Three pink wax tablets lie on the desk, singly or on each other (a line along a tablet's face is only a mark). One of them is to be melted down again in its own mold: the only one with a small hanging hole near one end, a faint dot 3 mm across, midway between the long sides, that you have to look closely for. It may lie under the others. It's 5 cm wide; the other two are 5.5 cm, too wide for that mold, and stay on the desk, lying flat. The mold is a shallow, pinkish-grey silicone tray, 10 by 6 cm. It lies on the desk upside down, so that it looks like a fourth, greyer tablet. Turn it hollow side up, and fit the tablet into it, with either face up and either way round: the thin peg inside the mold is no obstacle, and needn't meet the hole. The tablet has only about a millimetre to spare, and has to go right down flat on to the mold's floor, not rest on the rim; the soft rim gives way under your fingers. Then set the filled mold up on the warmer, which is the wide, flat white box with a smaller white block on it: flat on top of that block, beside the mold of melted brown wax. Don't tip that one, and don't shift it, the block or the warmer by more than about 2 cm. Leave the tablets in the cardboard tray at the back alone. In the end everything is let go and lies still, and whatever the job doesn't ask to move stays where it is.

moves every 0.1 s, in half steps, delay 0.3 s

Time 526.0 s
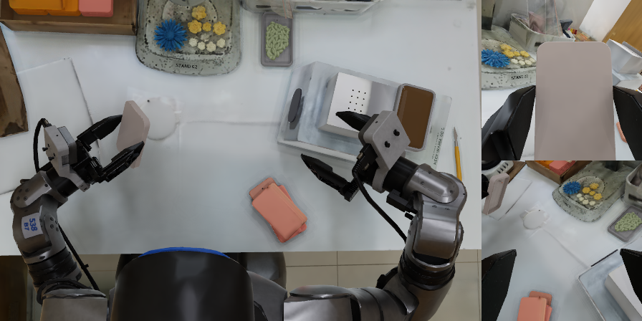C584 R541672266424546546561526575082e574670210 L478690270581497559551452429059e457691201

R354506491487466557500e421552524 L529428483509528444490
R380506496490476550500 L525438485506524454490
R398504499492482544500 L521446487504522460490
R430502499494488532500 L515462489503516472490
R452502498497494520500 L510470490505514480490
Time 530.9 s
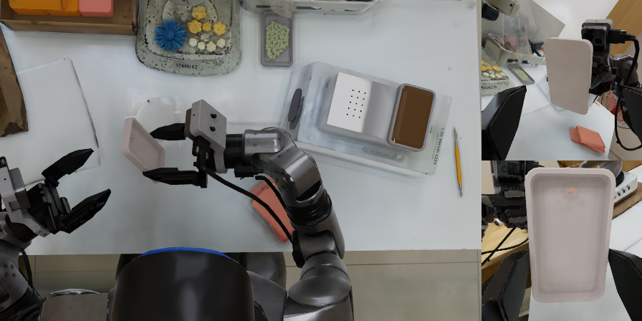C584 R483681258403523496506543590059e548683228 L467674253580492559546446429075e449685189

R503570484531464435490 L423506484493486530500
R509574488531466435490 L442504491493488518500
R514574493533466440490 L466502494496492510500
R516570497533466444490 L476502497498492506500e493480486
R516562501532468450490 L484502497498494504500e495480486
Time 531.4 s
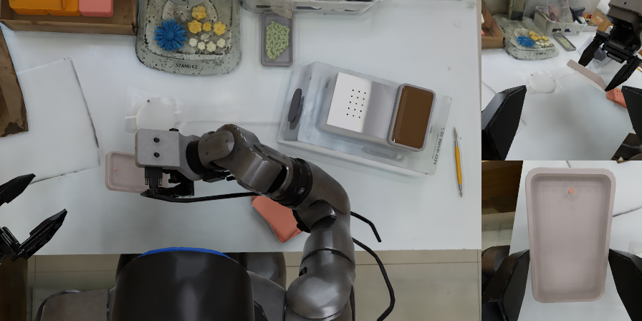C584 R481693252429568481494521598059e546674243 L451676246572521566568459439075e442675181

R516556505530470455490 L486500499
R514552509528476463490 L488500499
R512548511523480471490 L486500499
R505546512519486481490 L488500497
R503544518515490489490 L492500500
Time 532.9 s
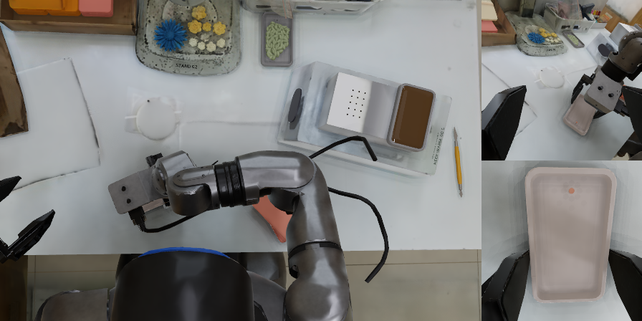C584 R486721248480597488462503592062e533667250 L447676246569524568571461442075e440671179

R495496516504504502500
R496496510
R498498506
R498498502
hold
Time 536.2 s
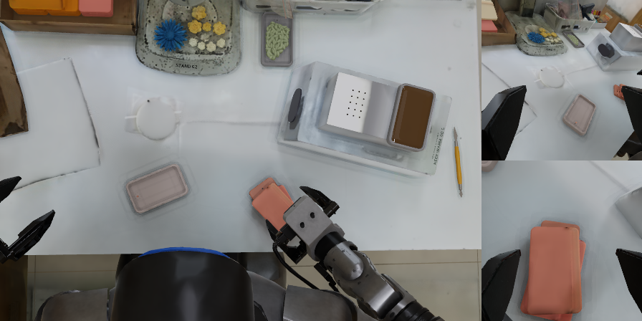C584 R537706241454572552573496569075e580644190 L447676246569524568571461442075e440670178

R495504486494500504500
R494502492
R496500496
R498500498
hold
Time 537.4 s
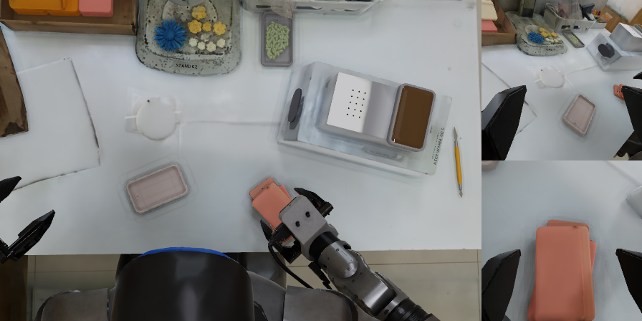C584 R535711240453572551573500568075e579648190 L447676246569524568571461442075e440670178

R504508496498498496467
R502504500500500498467
R502504500500500498478
R502502500500500498489
R502502500500500498489
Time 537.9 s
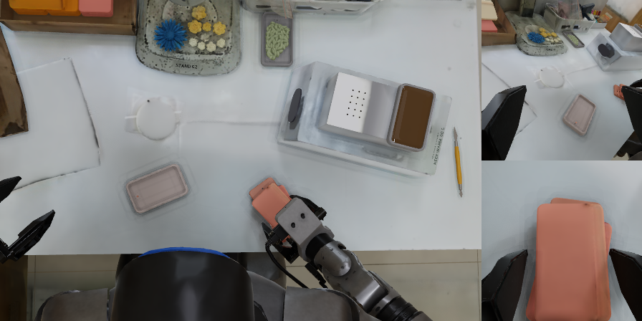C584 R536717238455575548573501569059e578652189 L447676246569524568571461442075e440670178

R504502500500500498489
R514476499500502500490
R524452497502504504490
R550440502508512510490
R565438519517518517490
R601460527517522513490
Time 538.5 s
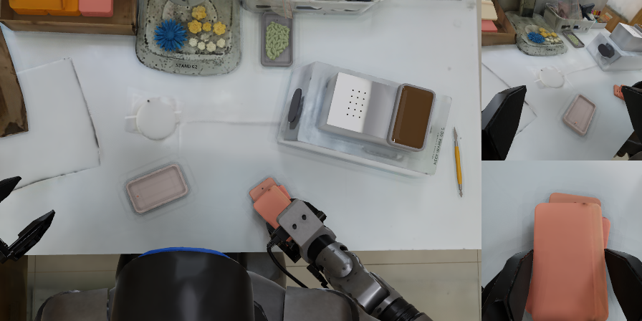C584 R539715235457578545573501568054e578649189 L447676246569524568571461442075e440670178

R621478530514524507490
R619502532508522498490
R607520523500520492490e498524496
R577536516496514490490e500536500
R556546507492510492490
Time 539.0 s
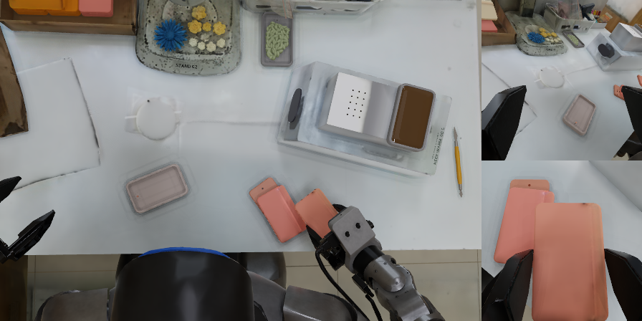C584 R556709236458573554581503559054e578639186 L447676246569524568571461442075e440670178

R530546499492506494490
R518544493494504496490
R510534492
R510526494
R508514496
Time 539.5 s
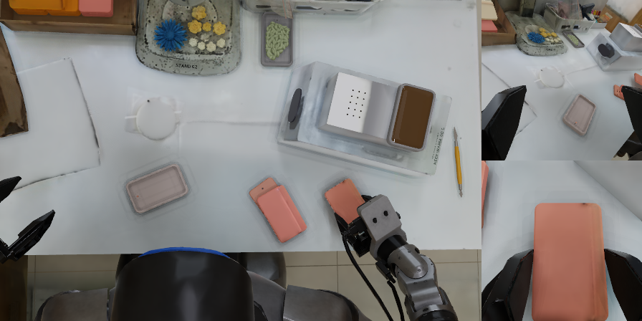C584 R568717240465575556585501552054e578646187 L447676246569524568571461442075e440670178

R506506498
R506500500500500498515
R506500500500500498515
R506498502500500500511
R508498502
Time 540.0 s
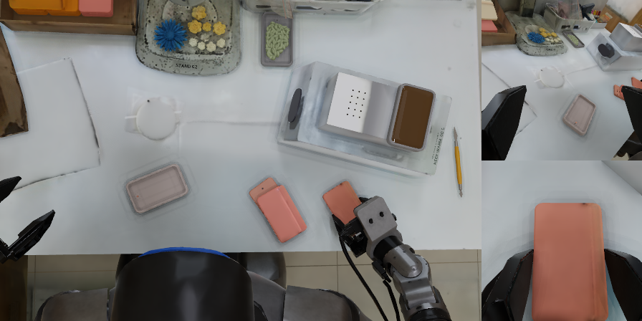C584 R568721239465576555585501552055e578650187 L447676246569524568571461442075e440670178

R508498504
R506496504
R502496504
R492470504
R482446503
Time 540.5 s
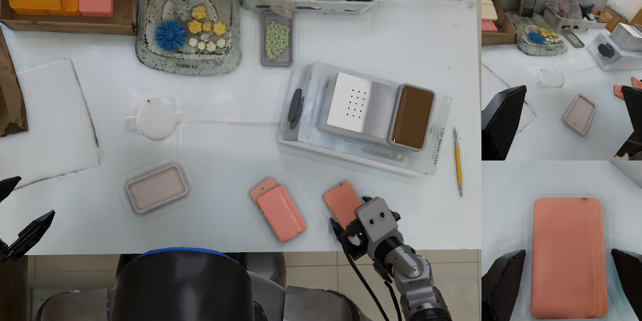C584 R569722238465576555585501553068e578649187 L447676246569524568571461442075e440670178

R448434505500500504500
R421436512502502508500
R389452509506504510500e493480486
R374468504510504508500e489510477
R380486496512504505500
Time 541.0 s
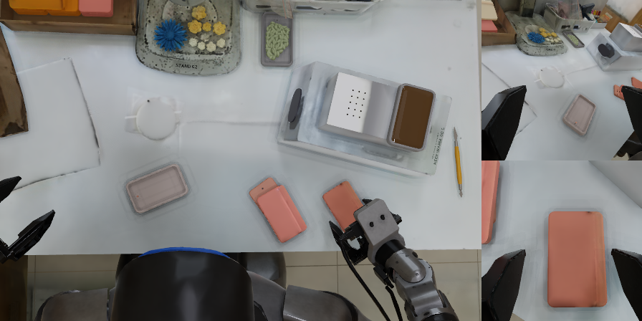C584 R565714237465577553585502553068e578642187 L447676246569524568571461442075e440670178

R393500483510500500500
R427506480506502500500
R449508482504500500500
R473506485
R483502489
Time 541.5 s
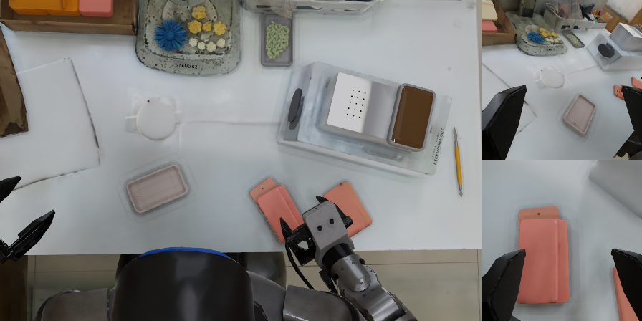C584 R542708239465571561587501549068e577644183 L447676246569524568571461442075e440670178

R488498493
R490498496
R490498496
R490498496
R492498496
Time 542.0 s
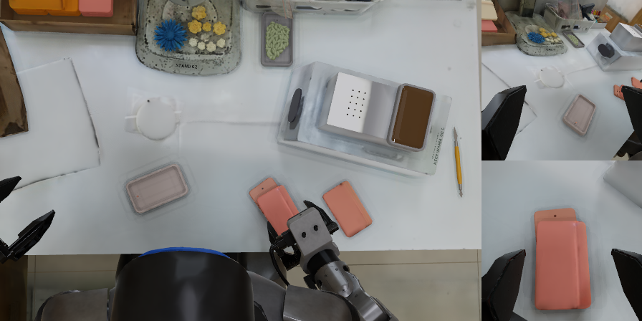C584 R539709237466570562587499549068e575647182 L447676246569524568571461442075e440670178

R496500498
hold
hold
hold
R500528500500500500505
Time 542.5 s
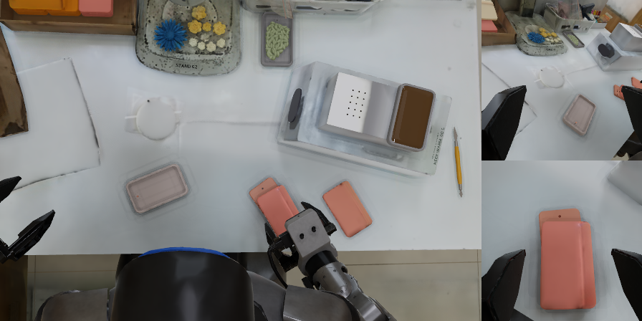C584 R538709236465570562587500549068e575648181 L447676246569524568571461442075e440670178

R502554500500500500505
R506562498
R504552492
R502530492
R502514494
R502504496500498500470
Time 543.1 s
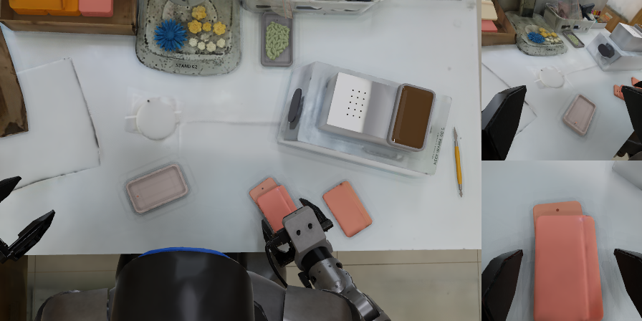C584 R538716238465570563587500548072e573654181 L447676246569524568571461442075e440670178

R502502498500500500470
R502502498500500500481
R502502498500500500489
R502502498500500500489
R502502498498500498489
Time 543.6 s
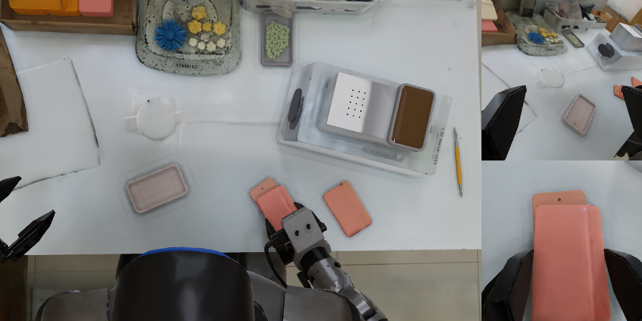C584 R538719237465570562587500549054e573656181 L447676246569524568571461442075e440670178

R496476504498498502490
R490452508500494506490
R471434529503488516490
R454430548507484524490
R433446563505478526490
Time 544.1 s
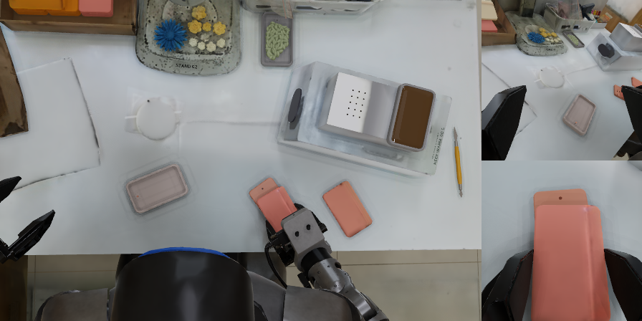C584 R538718236464571561586501550054e573655182 L447676246569524568571461442075e440670178

R421460566503476524490
R417490562498478508490
R420512548494482494490
R436538531491488480490
R451554518491492474490
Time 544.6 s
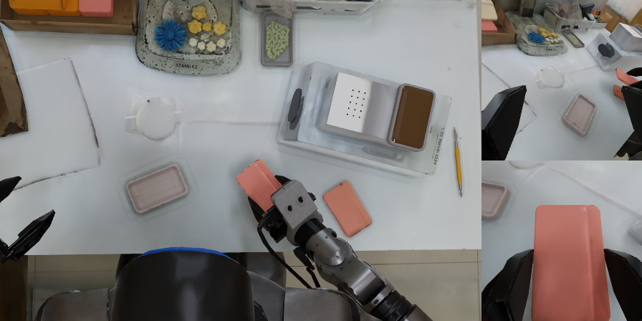C584 R526706249446561558577508563054e577658192 L447676246569524568571461442075e440670178

R474560507493496478490
R490558504497498482490
R502546504500500490490
R500532508
R498520510
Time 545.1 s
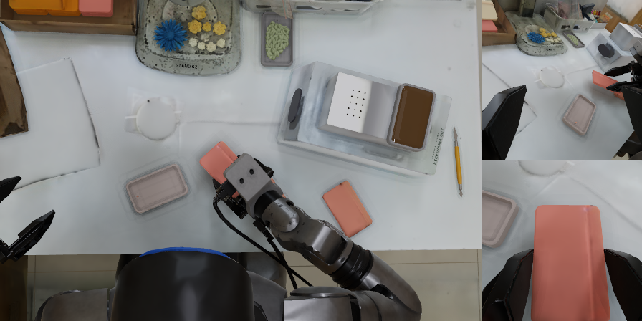C584 R514714256449569551573503568054e570674206 L447676246569524568571461442075e440670178

R496514508
R496504508
R498502506
R500502504500498500515
R500502504500498500515
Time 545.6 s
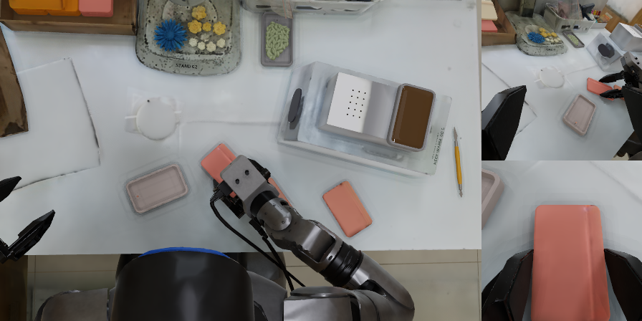C584 R514721256452570552574500568054e569676206 L447676246569524568571461442075e440670178

R500498506500500500511
R500494508
R500494506
R498494506
R496494504
